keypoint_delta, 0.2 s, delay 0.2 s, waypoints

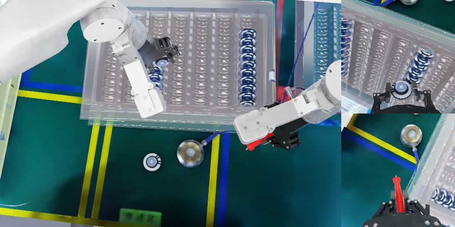R 135 776 141, -38 91 -17, -41 0 91, 13. L -70 764 294, 28 96 3, -91 27 -30, 39. Camera 890, -6 97 23, 100 6 0

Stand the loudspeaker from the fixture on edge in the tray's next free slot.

R500500500495500512505500488 L516505532478490555409521519
